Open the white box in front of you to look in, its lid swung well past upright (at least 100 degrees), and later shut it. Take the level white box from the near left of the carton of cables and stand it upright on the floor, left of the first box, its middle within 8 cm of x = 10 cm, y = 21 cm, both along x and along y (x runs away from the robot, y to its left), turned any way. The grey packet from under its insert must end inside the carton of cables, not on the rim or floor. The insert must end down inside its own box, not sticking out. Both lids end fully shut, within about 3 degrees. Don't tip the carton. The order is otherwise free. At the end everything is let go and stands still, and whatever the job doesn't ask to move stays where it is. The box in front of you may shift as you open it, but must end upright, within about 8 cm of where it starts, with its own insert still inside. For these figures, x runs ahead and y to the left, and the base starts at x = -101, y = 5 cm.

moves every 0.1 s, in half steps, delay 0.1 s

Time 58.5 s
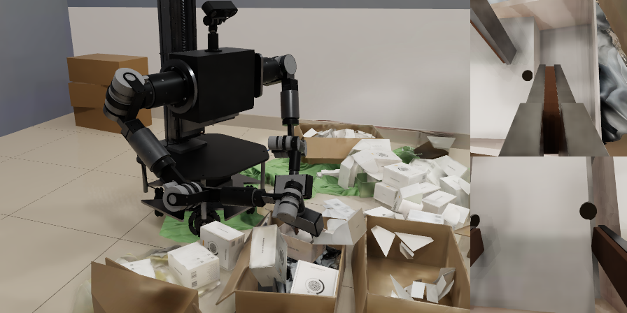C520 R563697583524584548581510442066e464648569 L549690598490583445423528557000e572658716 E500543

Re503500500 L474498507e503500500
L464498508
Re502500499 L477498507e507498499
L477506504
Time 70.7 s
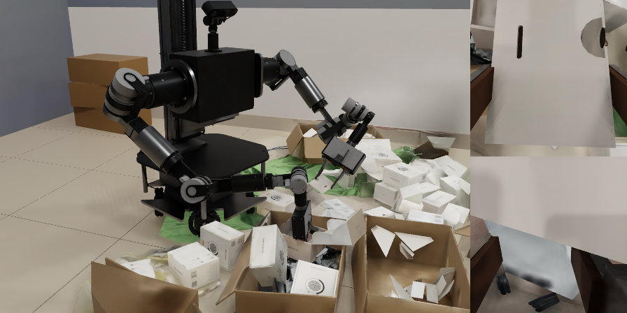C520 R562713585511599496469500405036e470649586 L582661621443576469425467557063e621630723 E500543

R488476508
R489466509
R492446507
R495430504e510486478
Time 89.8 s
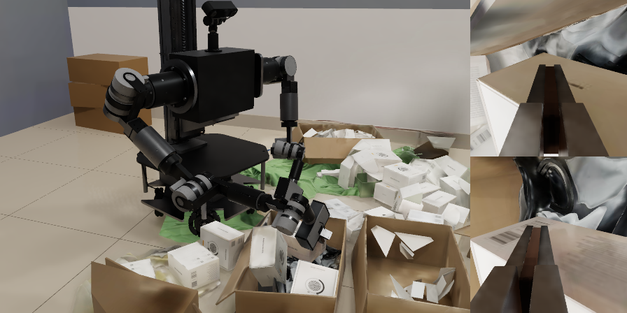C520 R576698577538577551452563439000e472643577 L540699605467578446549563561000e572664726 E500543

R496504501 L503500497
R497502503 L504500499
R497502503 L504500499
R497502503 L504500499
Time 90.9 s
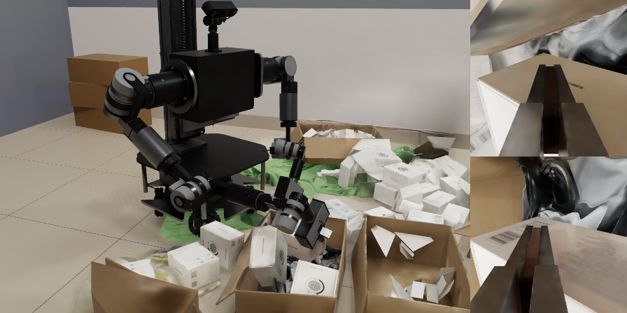C520 R575696577538578550452563439000e472644576 L540697605467578446549563561000e571664725 E500543

R498452501 L505450496
R500440503 L505436496
R501428502 L505424493
R502420499 L506416495
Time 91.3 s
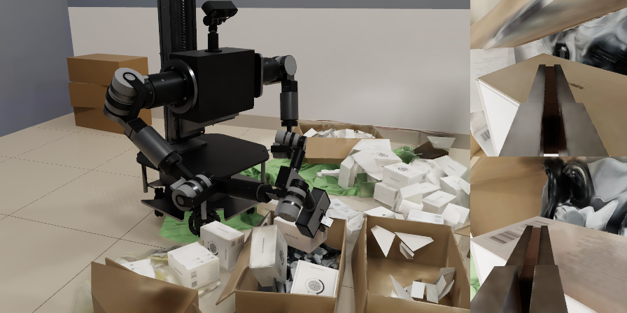C520 R575685577538578550452563439000e473642576 L540685605467578447549563561000e572661721 E500543

R502426499 L506422495
R501434502 L505432493e527474471
R501448502 L505444496e530476476
R501458502 L507456496
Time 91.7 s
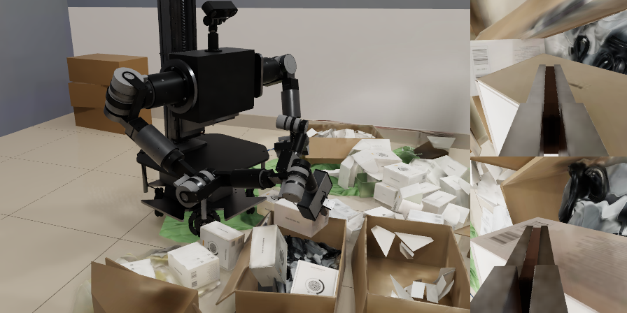C520 R576669577538578550452563439000e476638574 L540670605467578446549563561000e576657715 E500543

R498472501 L505472496
R498484501e501494486 L505482496
R500494503e498498489 L503492497
L503498497e513496499
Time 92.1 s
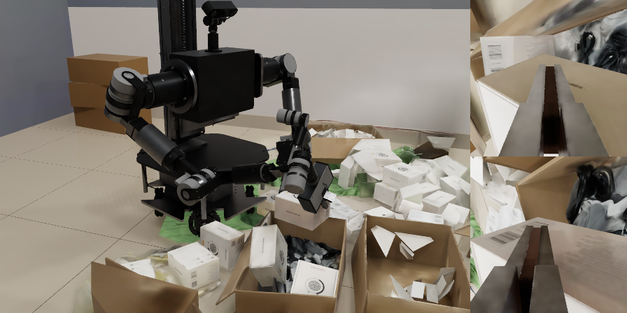C520 R576664577538578550452563439000e477636573 L541664604467578446549563560000e577654712 E500543

L504498499e511496501
L506500498
L504500499
L504500499
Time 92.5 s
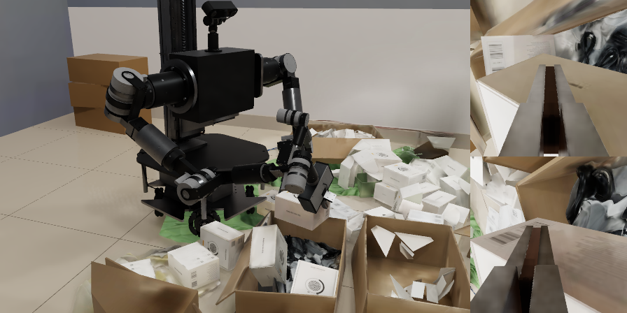C520 R576664577538578550452563439000e477636573 L541664604467578446549563560000e579654713 E500543

L504500499
L503500497
L503500497 B498501505
L504500499 B495502511
L504500499 B492503516
L504500499 B489504518
L504500499 B487504521
L503500497 B487505522
L503500497 B487505522
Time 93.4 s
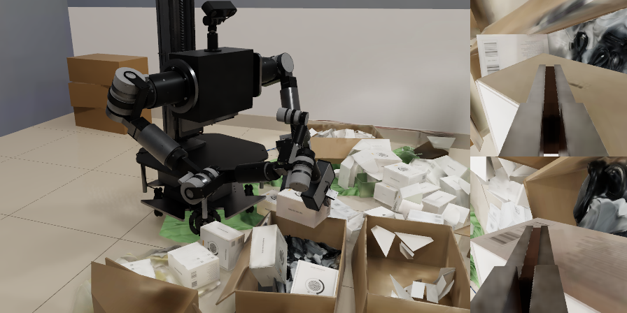C520 R579664582537578551454563438000e480636575 L542664609468577445547563562000e577654718 E500543

L504500499 B487505522
L504500499 B487505522
L504500499 B487505522
L504500499 B487505522
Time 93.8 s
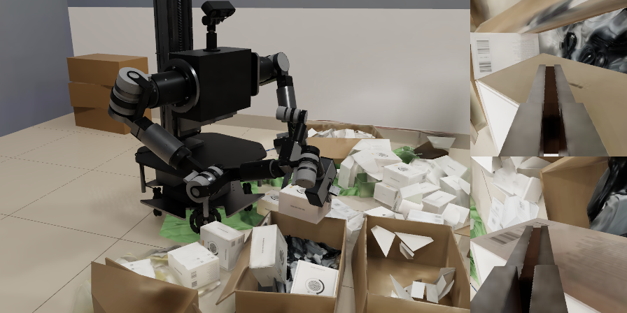C520 R582664590534578553457563436000e483636578 L544664615471577444545563564000e575654725 E500543

L503500498 B487505523
L503500498 B487505523
L504500499 B487505522
L504500499 B487505522
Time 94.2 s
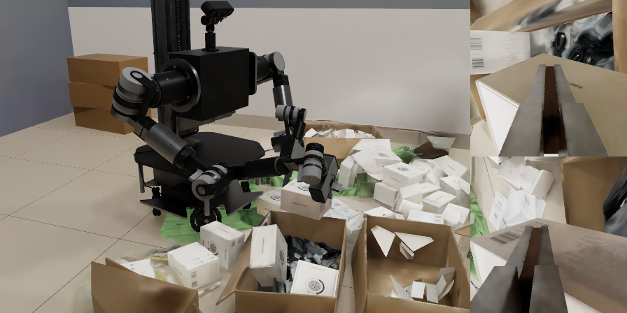C520 R584664597532578554459563434000e486636582 L546664621473578443542563565000e572654732 E500543

L504500499 B487505522
L504500499 B487505522
L503500498 B487506522
L503500498 B487506523
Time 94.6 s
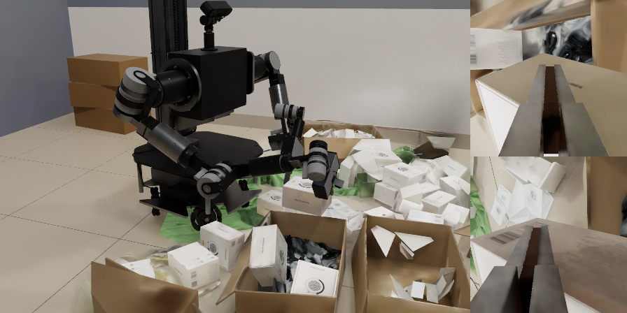C520 R587664605530578555462563432000e489636586 L547664627475577442539563567000e569654739 E500543

L504500500 B487506523
L504500500 B487505523
L504500500 B487505523
L503500498 B487505522
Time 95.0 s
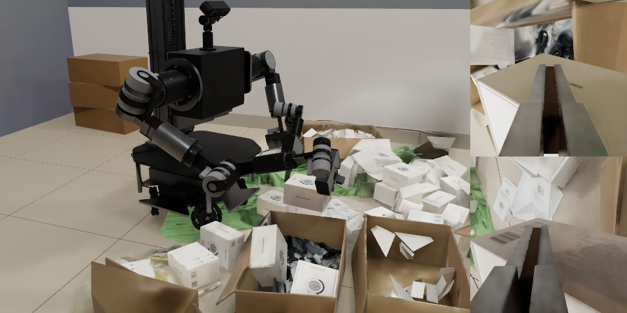C520 R589664613528578557465563431000e492636590 L549664633478577441536563569000e565654746 E500543

L503500498 B487505522
L504500500 B487506522
L504500500 B487506522
L504500500 B487506522
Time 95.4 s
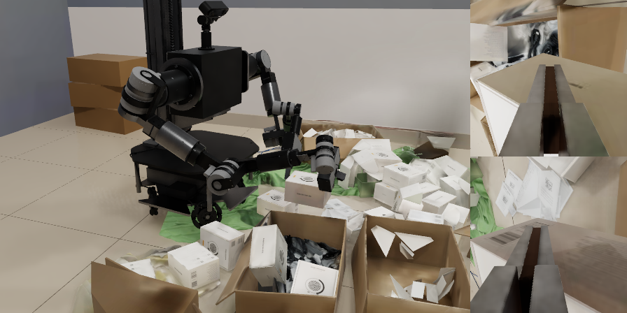C520 R591664621526578558467563430000e495636594 L550664639480578440534563570000e562654753 E500543

L504500500 B487505523
L504500498 B487505523
L504500498 B487505523
L504500500 B487506522
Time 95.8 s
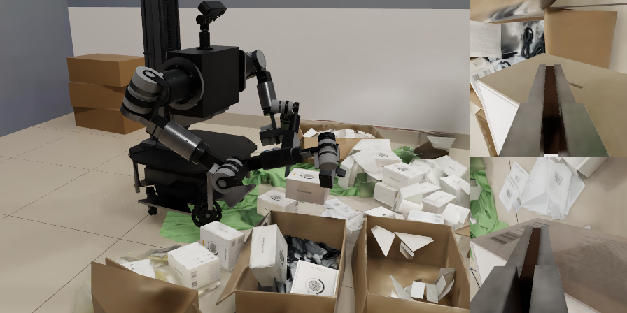C520 R592664629523578559470563428000e498636598 L550664646482578439531563571000e558654760 E500543

L504500500 B487506522
L504500500 B487506522
L504500500 B487505522
L504500498 B487505522
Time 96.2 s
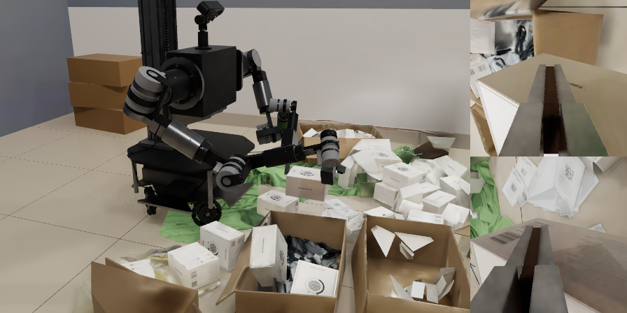C520 R593664637521578560473563427000e500636602 L551664652485577439528563573000e554654767 E500543

L504500498 B487505523
L504500500 B487506523
L504500500 B487506523
L504500500 B487506523
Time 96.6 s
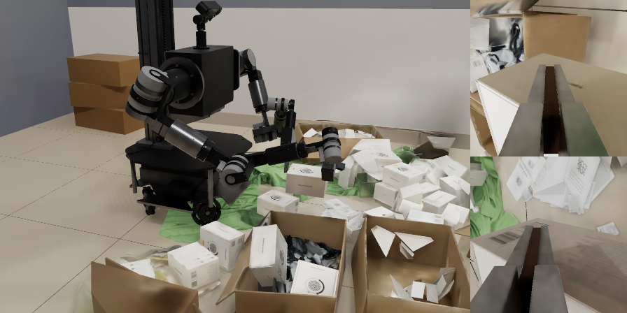C520 R594664645518578560476563426000e502636607 L551664658487578438525563574000e549654773 E500543

L504500499 B487506522
L504500499 B487506522
L504500501 B487506522
L504500501 B487506522
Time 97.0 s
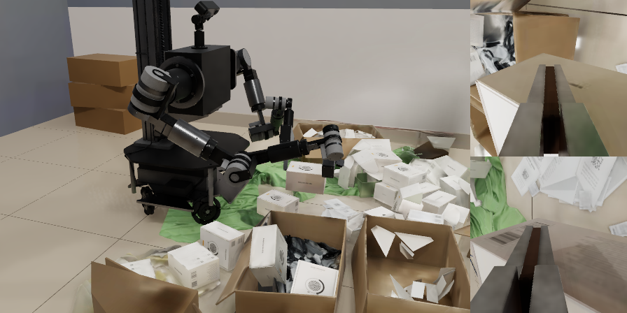C520 R594664653516578561479563425000e504636611 L551664665490578438522563575000e544654779 E500543

L504500501 B487505522
L504500501 B490504517
L504500499 B494503511
L504500499 B496503507
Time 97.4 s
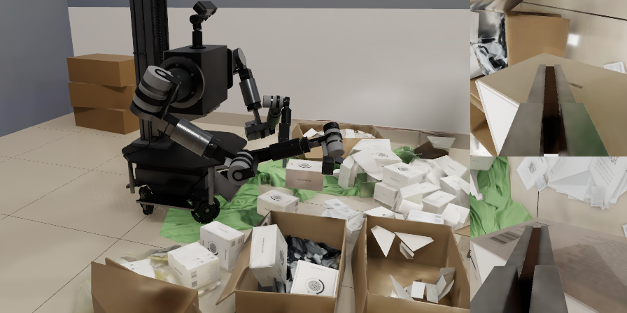C520 R594664661514578562482563425000e506636615 L550664671492577437519563575000e540654785 E500543

L504500501
L504500501
L504500499
L504500499
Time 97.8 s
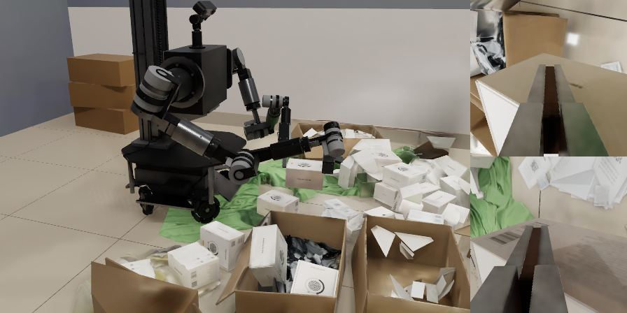C520 R594664662513578562483563424000e507636616 L550664672493578437519563575000e539654786 E500543

L504500501
L504500501
R498504507 L505502509500502500500
R498506513501502502500 L506506515
R498512528501506502500 L508512533499504498500
R497518540501506502500 L508516550499508498500
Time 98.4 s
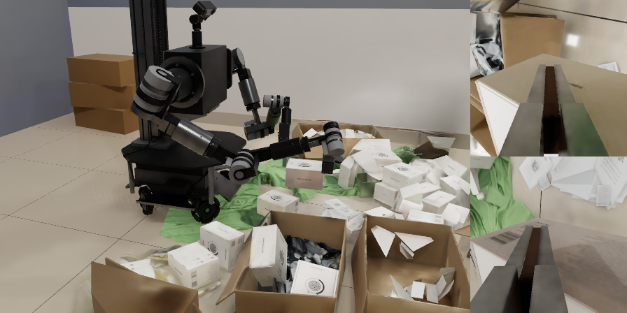C520 R595665664514578562481563425000e506637618 L551665675491577437520563575000e540655789 E500543

R498524557500508500500 L510524570500510500500
R498528571500512500500 L511528588500510500500
R495536585501514502500 L512536607500514500500
R497540597501516502500e474524545 L514540621500518500500
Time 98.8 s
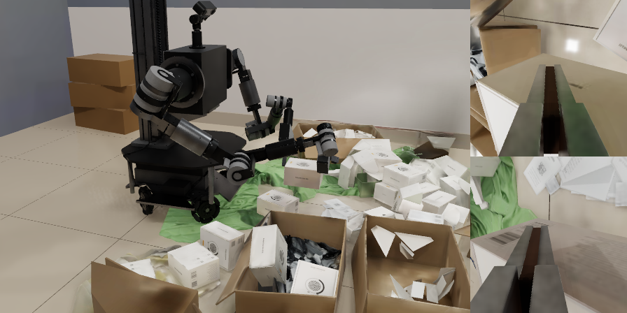C520 R595670677519578560475563427000e502640626 L552670692486577438526563573000e541659805 E500543

R496542601500516500500e472522541 L515542625500516500500
R495544606500518500500 L517544630500516500500
R493540600501516502500 L517542624502516499500
R493538592501514502500 L516540614501516498500
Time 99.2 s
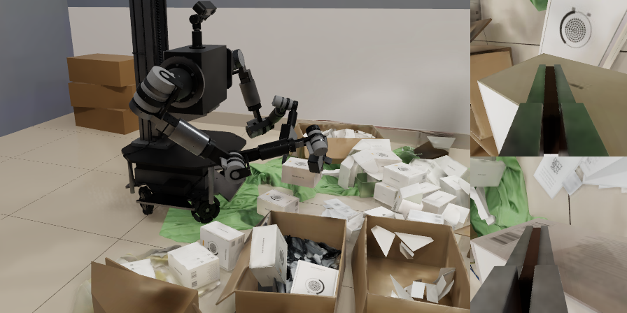C520 R595679699528578557464563431000e497644637 L555679719477577441536563568000e542660831 E500543

R493538577500512500500e488506522 L512536592499512498500
R492538565501510502500e492506509 L512540578502510499500e499482582
R494548545501506502500 L510546555500508500500e497486563
R495554535500504500500 L507554540
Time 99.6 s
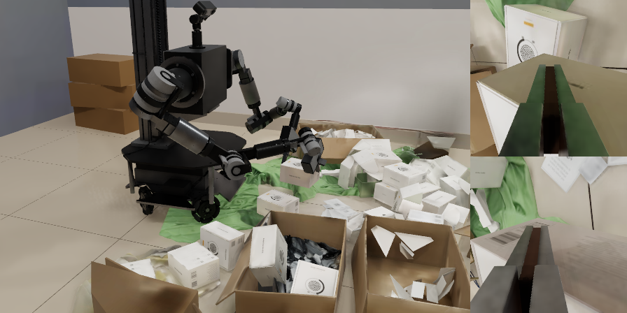C520 R595687714533577554458563435000e494645643 L557687738472577443543563565000e540658850 E500543

R493568521 L505568524500502500500
R495576510e499508488 L503578512
R495580505e504506484 L503578503
R496580499 L502576499
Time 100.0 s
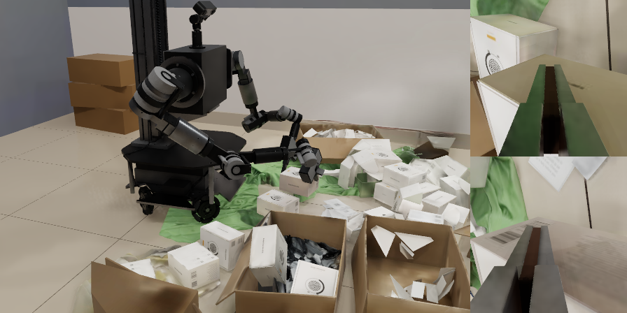C520 R595702719534577554457564436000e493646644 L557702743471577444544563564000e535659856 E500543

R494564502 L502560499e498500507
R495550504 L500546500e507494510
R497534503 L502534501
R496524501 L502524499
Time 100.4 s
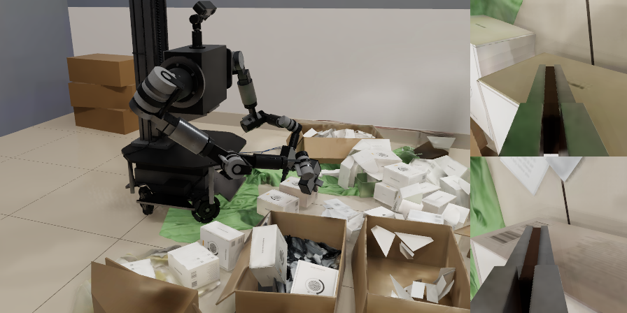C520 R595714718534577554457563435000e493646644 L557714743471577444544563564000e534659857 E500543

R497518503 L504518499
R497516503 L504516499e515490508
R499508502e506500490 L501508498e515490508
R499502502e506500490 L504500501
